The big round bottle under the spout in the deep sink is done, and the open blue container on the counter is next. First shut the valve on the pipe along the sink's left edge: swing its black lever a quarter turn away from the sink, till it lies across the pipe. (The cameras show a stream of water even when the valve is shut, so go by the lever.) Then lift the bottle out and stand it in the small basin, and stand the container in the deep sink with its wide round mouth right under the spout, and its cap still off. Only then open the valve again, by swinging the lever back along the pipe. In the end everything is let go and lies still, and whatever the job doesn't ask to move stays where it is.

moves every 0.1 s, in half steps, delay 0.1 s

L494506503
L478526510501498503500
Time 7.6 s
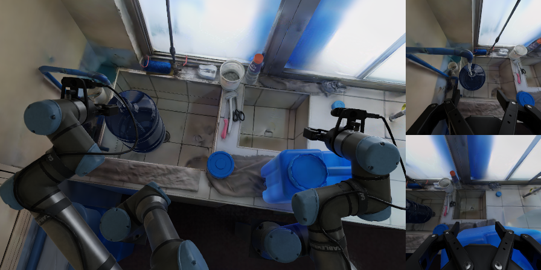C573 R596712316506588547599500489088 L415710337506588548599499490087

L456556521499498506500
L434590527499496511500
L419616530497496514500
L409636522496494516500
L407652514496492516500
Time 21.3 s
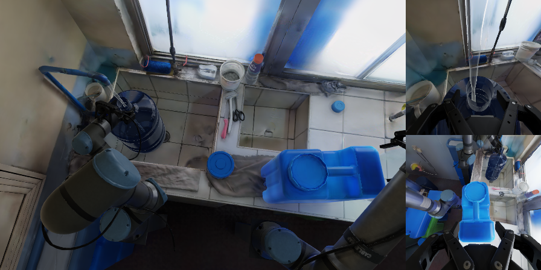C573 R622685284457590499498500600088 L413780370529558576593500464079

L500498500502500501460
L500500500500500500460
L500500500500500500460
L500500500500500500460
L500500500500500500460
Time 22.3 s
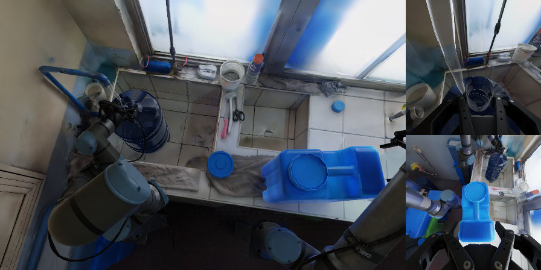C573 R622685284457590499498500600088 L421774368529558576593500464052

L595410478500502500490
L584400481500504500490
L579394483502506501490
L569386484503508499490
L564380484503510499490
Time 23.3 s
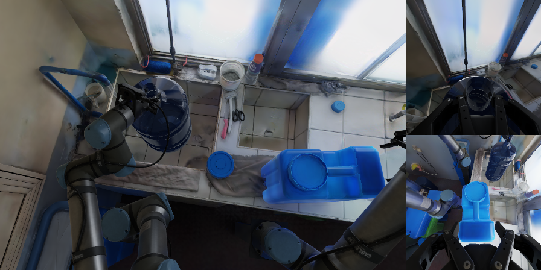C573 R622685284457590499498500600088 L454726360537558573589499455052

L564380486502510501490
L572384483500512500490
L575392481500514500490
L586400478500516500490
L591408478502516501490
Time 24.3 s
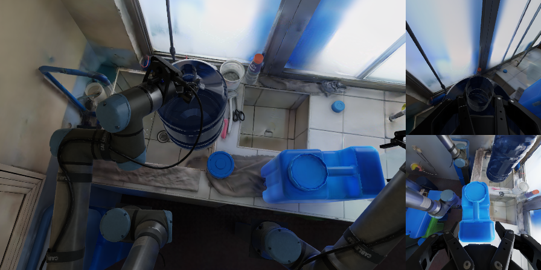C573 R622685284457590499498500600088 L493682351553558562577499436052

L571448485501512498490
L534474492500506500490
L515486497
hold
L500494500
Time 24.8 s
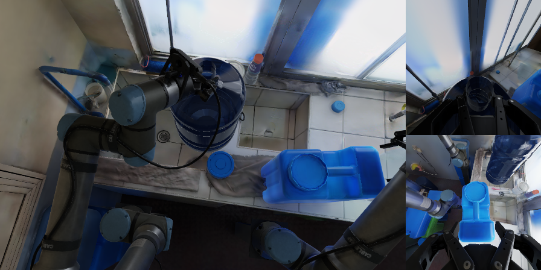C573 R622685284457590499498500600088 L504675348557558558572499431052

L500494500
L500496500
hold
hold
hold
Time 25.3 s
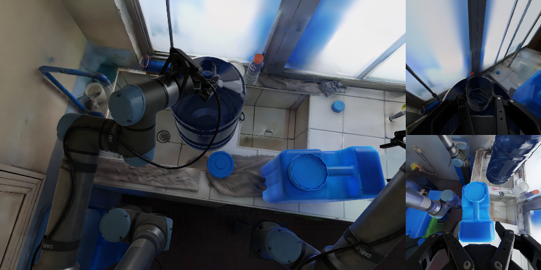C573 R622685284457590499498500600088 L504674348557557559572499431052

hold
L510498506
L538496522500506500490
L580492546500510500490
L626494565502516501490
L672504573500520500490
L711522570500524500490
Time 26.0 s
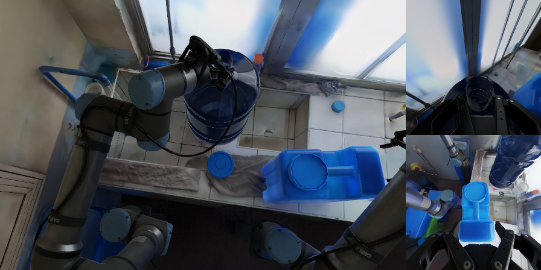C573 R622685284457590499498500600088 L520673356561557555567500426052

L740542556500524500490
L753560536502522501490
L748572513500520500490
L724576492500518500490
L679570480500516500490
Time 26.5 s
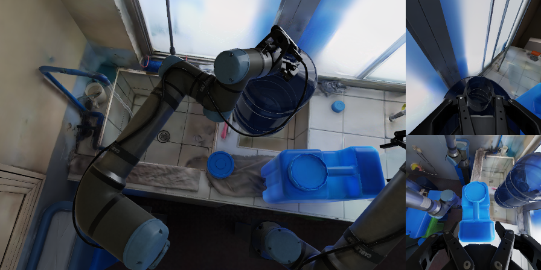C573 R622685284457590499498500600088 L572684365569557544554500416052

L617548481500510500490
L553524491
L514504496
L500500500
hold
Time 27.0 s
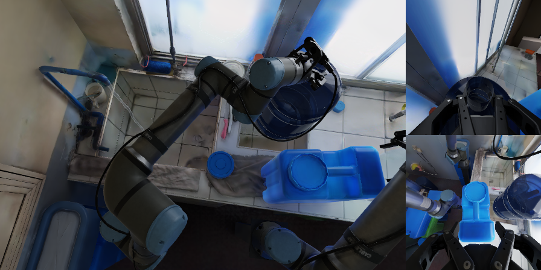C573 R622685284457590499498500600088 L592692363572557540549500413052

hold
L502518504
L509562512
L516626521
L517684523
L512716516
L500722504
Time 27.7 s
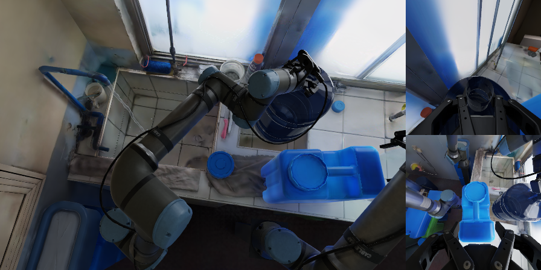C573 R622685284457590499498500600088 L594714366572557540549500413052

L491704492
L484666484
L487608486
L492550493
L498514499
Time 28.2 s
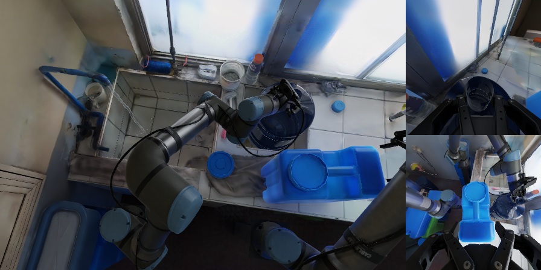C573 R622685284457590499498500600088 L592751364572557540549500413052

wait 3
L500504500
L500506500
L500506500
L500506500
hold
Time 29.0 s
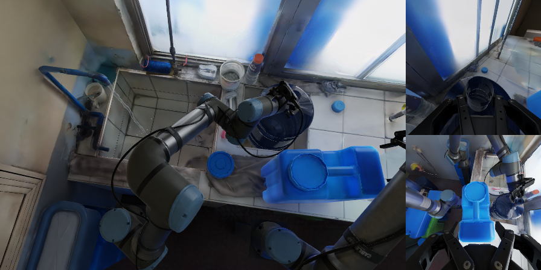C573 R622685284457590499498500600088 L592753364572557540549500413052

L500504500
L500504500
L500506500
L500506500
hold
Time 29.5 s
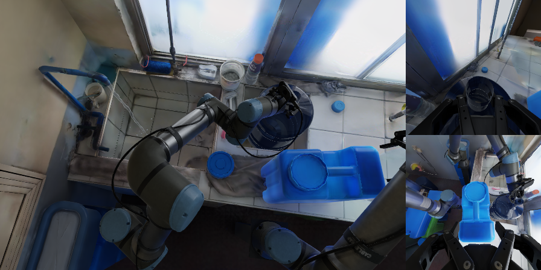C573 R622685284457590499498500600088 L592754364572557540549500413052

L500504500
L500506500
L500508500
L500510500
L498512499
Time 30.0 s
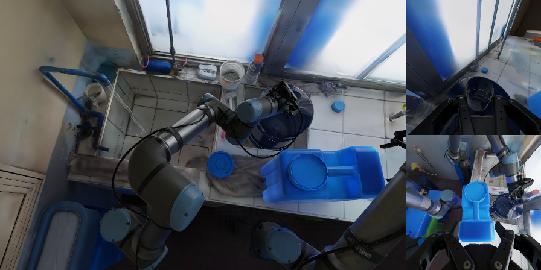C573 R622685284457590499498500600088 L592754364572557540548500413052

L500500500
L500500500500500500490
L500498500
hold
hold
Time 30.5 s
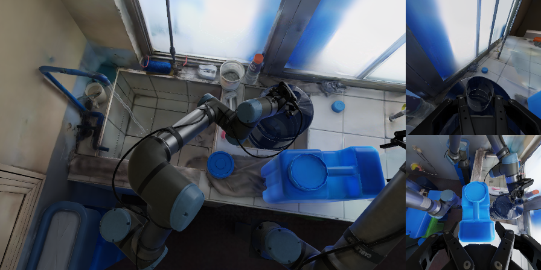C573 R622685284457590499498500600088 L593754364572556540548500412052

hold
L500500500500500500536
L500498500500500500536
L497494498500500500536
L491490495500500500530
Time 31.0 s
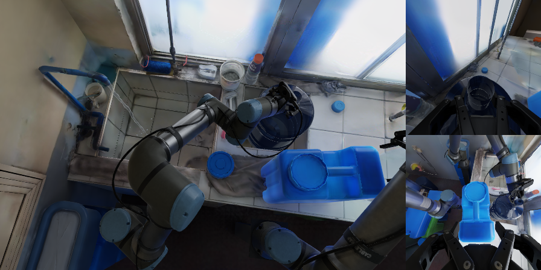C573 R622685284457590499498500600088 L593754364572556540548500412065

L477480487500500500516
L465472480
L445456471
L435448465
L423440458
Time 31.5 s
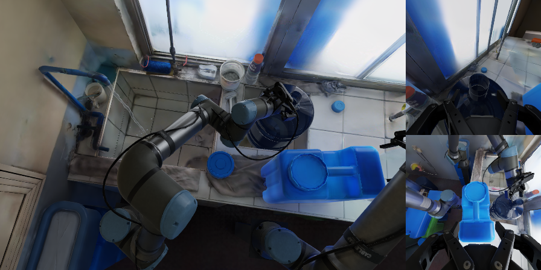C573 R622685284457590499498500600088 L585747360572556540548500412088

L417438455
L412438452499500502500
L411438454
L430452462
L447462472
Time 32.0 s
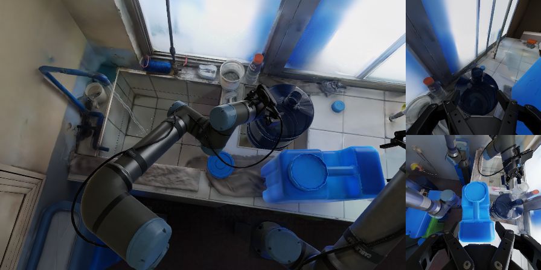C573 R622685284457590499498500600088 L567733350572557540548500412088

L474484485
L488494493
hold
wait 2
L487504506499498502500
L454506524500494504500
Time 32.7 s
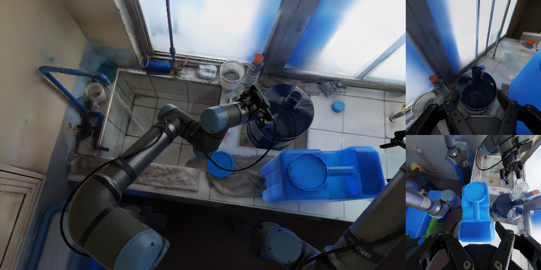C573 R622685284457590499498500600088 L562730347572557540548500412088

L400508546500486509500
L346512564501480514500
L300518568500474516500
L265528564499470518500
L240536547498466520500
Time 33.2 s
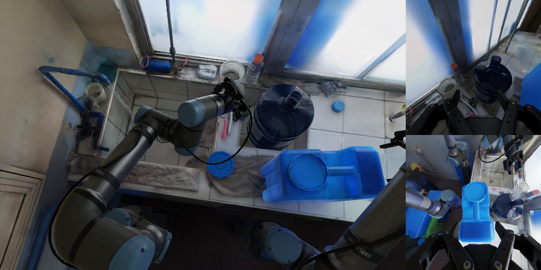C573 R622685284457590499498500600088 L533733359561563549559505420088

L228548524494464522500
L225558497492462523500
L236568471491462520500
L255576450489464519500
L282582431488466516500
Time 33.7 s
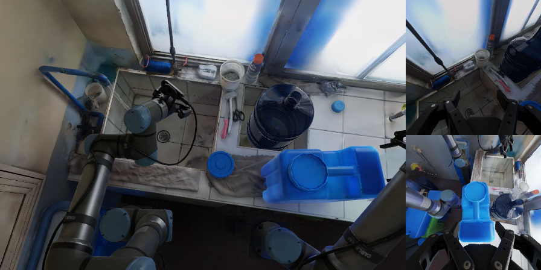C573 R622685284457590499498500600088 L473746360534574558578512439088

L312582422486468513500
L344582418487470511500
L376576422488474509500
L407566433490478506500
L433552448491484504500
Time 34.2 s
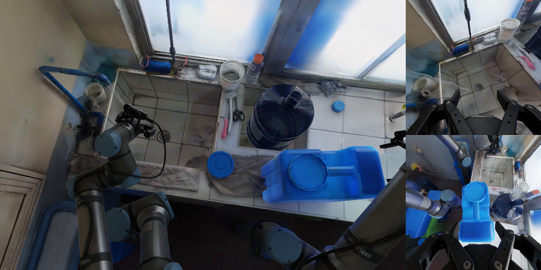C573 R622685284457590499498500600088 L436764343513582556589515457088

L461532468495490501500
L483514486
L495504497
L500500500
hold
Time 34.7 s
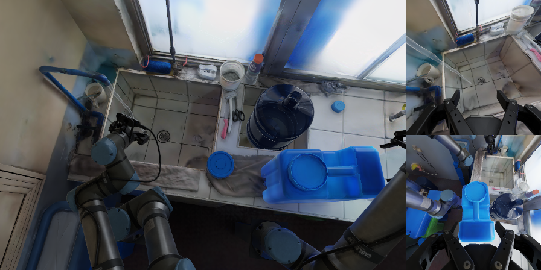C573 R622685284457590499498500600088 L429769338509584554591515462088

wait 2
L484504504498496503500
L437512513494486510500
L373526524486472520500
L317538527482460527500
L284548519478454531500
L274550505477450533500
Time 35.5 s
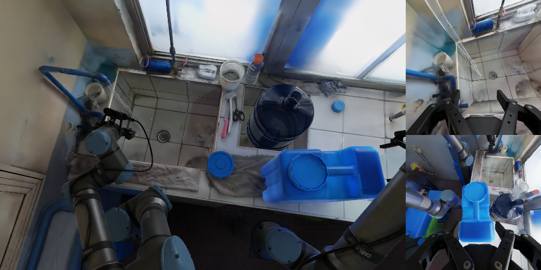C573 R622685284457590499498500600088 L405774341489588547594524477088

L290546493478454531500
L330538483481460526500
L389526485488474516500
L449512492493488508500
L485502498
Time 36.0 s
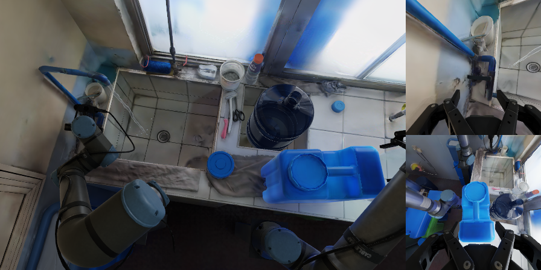C573 R622685284457590499498500600088 L367783340461588527592540500088

hold
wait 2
R496508502
R486528504
R473558507
R460588509500498500500
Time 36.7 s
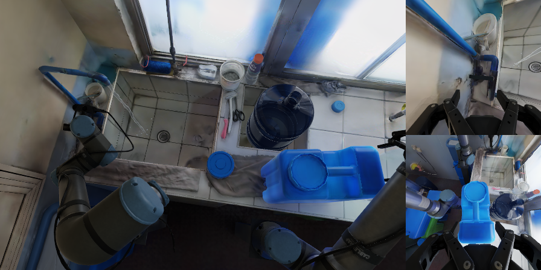C573 R620688284457590499498500600088 L366783339460588526591541501088

R451610509
R445624503
R445626496
R448618491
R458598490500498500500
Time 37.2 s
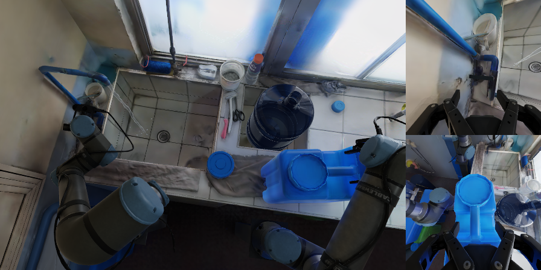C573 R609713285457590499497500600088 L366783339460588526591541501088

R470566492
R486530497
R496508500
hold
hold
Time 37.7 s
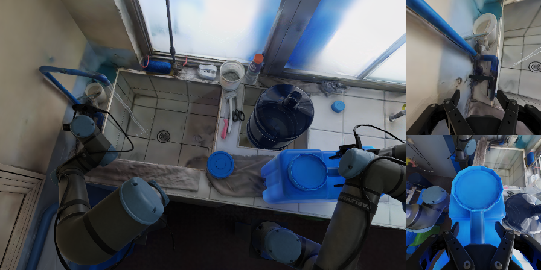C573 R605724284457590498496500600088 L366783339460588526591541501088

hold
R500500500500500500460
R500500500500500500460
R500500500500500500460
R500500500500500500460
R500500500500500500460
